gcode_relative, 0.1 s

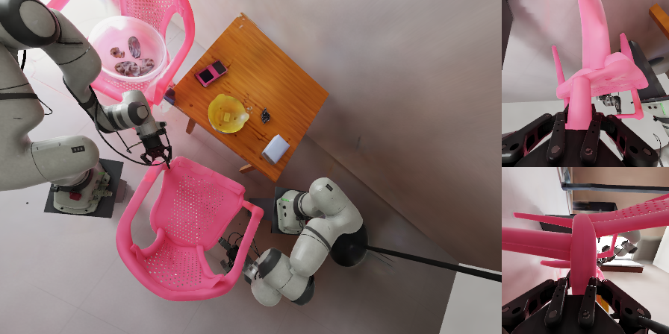R -208 -121 -131, 58 82 1, -4 1 100, 36. L 82 189 -32, -74 -49 -45, 44 -87 21, 46. Camera -58 155 1125, 18 -31 -93, 12 -93 34

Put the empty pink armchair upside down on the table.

T1 G91 G1 X0.0 Y0.0 Z0.0 A0.0 B0.0 C0.0 S0.0
T2 G91 G1 X0.0 Y0.0 Z0.0 A0.0 B0.0 C0.0 S5.5
